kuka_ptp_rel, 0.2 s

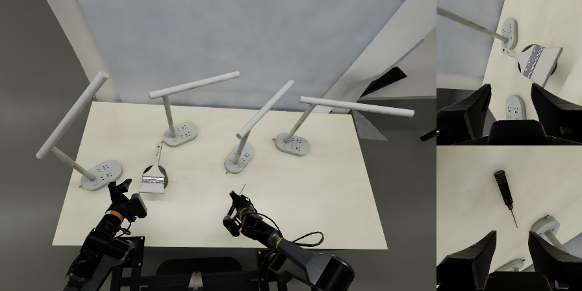R joints 49 74 -31 -36 39 -55, 207 -149 111, 47 -1 -88, 63 71 33, 45. L joints -20 29 -26 15 38 49, 198 266 217, 82 -9 -56, -55 -36 -75, 59. Camera 0 9 1066, 43 -4 -90, 8 -99 8

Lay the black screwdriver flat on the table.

R: PTP_REL {A1 2.82, A2 5.74, A3 -1.54, A4 -3.61, A5 0.92, A6 -0.01}
R: GRIP(43.9)
L: PTP_REL {A1 -0.28, A2 -0.03, A3 0.03, A4 0.44, A5 0.07, A6 -0.53}
L: GRIP(59.8)
